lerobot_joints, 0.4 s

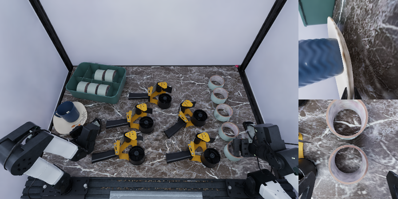R joints 17 30 31 -59 7 10, 162 -374 116, 52 2 -85, 4 -100 0, 94. L joints -32 90 11 29 -57 42, 269 406 33, 71 56 -42, -30 -30 -91, 8. Camera -121 12 860, 57 3 -82, 2 -100 -2
{"right_j1.pos": 17.1, "right_j2.pos": 30.4, "right_j3.pos": 30.9, "right_j4.pos": -59.5, "right_j5.pos": 6.9, "right_j6.pos": 10.1, "right_grip.pos": 99, "left_j1.pos": -31.6, "left_j2.pos": 90.3, "left_j3.pos": 11.1, "left_j4.pos": 28.6, "left_j5.pos": -57.5, "left_j6.pos": 41.6, "left_grip.pos": 9}

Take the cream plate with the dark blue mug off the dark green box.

{"right_j1.pos": 17.1, "right_j2.pos": 30.4, "right_j3.pos": 30.9, "right_j4.pos": -59.5, "right_j5.pos": 6.9, "right_j6.pos": 10.1, "right_grip.pos": 100, "left_j1.pos": -30.2, "left_j2.pos": 92.4, "left_j3.pos": 11.5, "left_j4.pos": 26.7, "left_j5.pos": -55.7, "left_j6.pos": 42.1, "left_grip.pos": 0}
